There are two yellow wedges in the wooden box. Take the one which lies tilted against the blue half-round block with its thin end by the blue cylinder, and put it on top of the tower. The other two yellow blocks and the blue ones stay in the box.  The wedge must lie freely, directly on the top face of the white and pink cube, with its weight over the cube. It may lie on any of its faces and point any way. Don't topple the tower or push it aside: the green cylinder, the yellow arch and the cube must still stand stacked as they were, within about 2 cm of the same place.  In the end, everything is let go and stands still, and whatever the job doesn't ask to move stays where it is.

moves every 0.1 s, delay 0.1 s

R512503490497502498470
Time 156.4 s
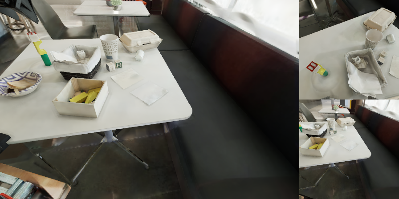C544 R409541378519567572596502473073

R523505481494503497470
R542513464489506494481
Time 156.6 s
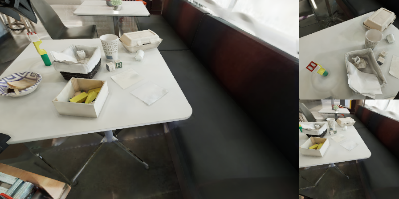C544 R410541378520567572596501472051

R554521450484507493500
R556533441479506492500
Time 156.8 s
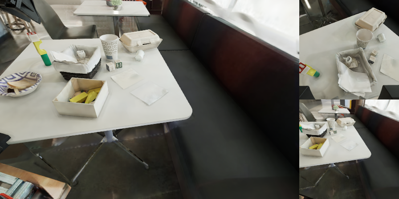C544 R422541372529567568593495465045

R552545438476504493500
R544562440473503495500
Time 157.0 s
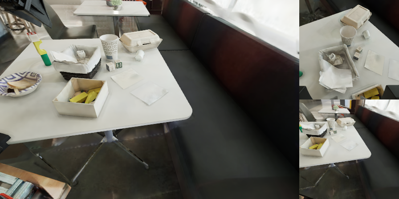C544 R433544364537570561590487459042

R540572443473503495500
R532572456476503495500
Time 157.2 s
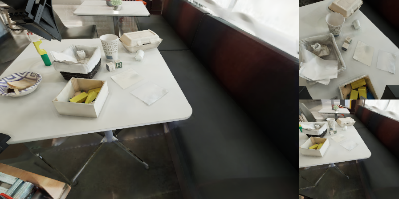C544 R439553355540576551589482458042

R530567467479504493500
R525555480485503493500
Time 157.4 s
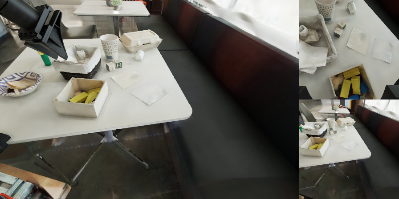C544 R441561350541580544588477459042

R521545486489502494500
R515529490493502496500
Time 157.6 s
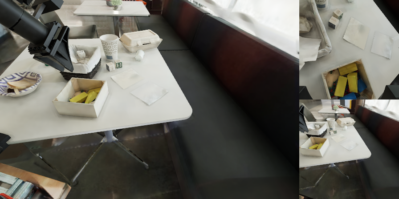C544 R444569348543581539587472460042

R511519494495501497500
R506514494496501498500
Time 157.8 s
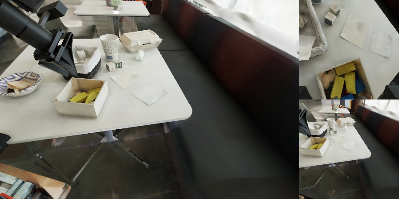C544 R446571347546581538586470460042

R503515492495501500500
R501517490494501501500
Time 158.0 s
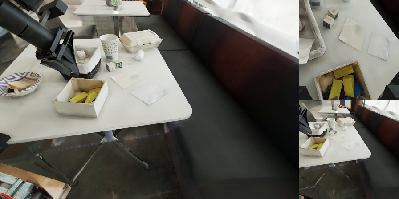C544 R447570348547579539586468460042

R500518490494501502500
R499516491494501502500
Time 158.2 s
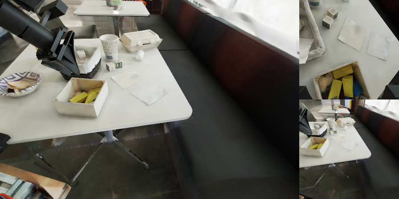C544 R448571348548579538586468460042

R499511493496501502500
R500504497
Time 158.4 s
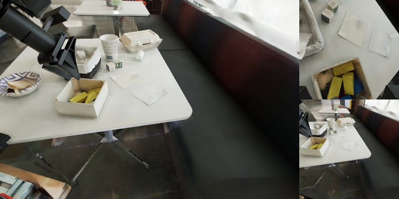C544 R447574346547581535586468460042

hold
hold
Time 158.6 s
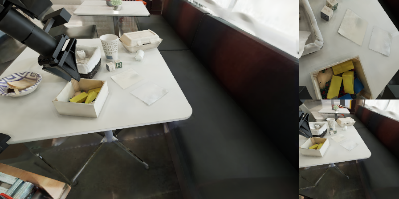C544 R447575346547582534586467460042

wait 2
R506511507501500500500
R512521514502501500500
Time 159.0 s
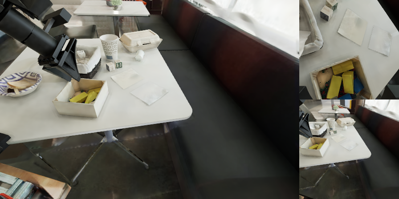C544 R448575346547582534586467460042

R517530517503501500500
R518529517504501499500
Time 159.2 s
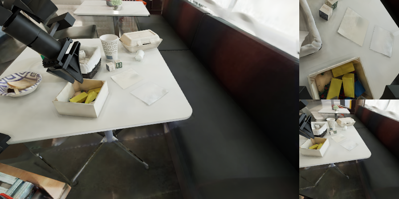C544 R449579347546582533586468461042

R516520515506501498500
R514512514507500497500
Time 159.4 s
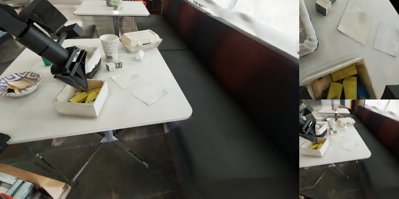C544 R452586348545583532586468460042

R512509513506500498500
R510509511505499499500
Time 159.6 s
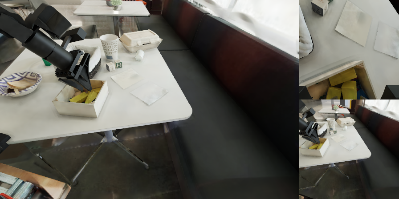C544 R453587349547582532585468459042

R507510509504498500500
R504508508504498500500
